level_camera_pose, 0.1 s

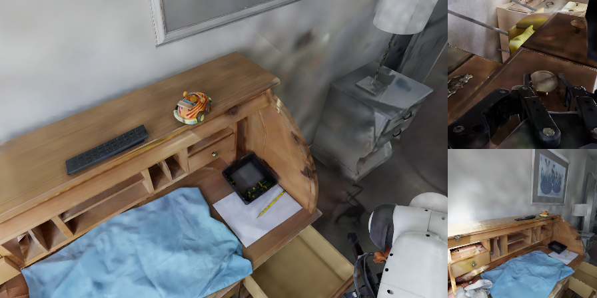R 438 1090 299, -87 46 -19, -40 -87 -28, 33. Camera 1171, 0 74 68, 100 0 0
R609772325413546481460413472033

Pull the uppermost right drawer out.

R609772324413544479463412471050
